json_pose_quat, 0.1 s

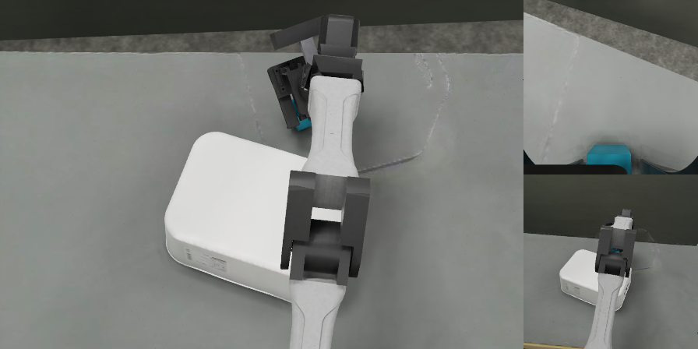R 502 -279 17, 55 2 -83, -2 -100 -3, 62. Camera -40 64 1063, 40 -19 -89, -43 -90 0
{"arm": {"position": [0.502, -0.279, 0.017], "rotation": [0.014, -0.958, 0.013, -0.287], "gripper": 0.062}}

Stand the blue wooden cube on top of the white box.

{"arm": {"position": [0.504, -0.281, 0.018], "rotation": [0.006, -0.957, 0.010, -0.290]}}
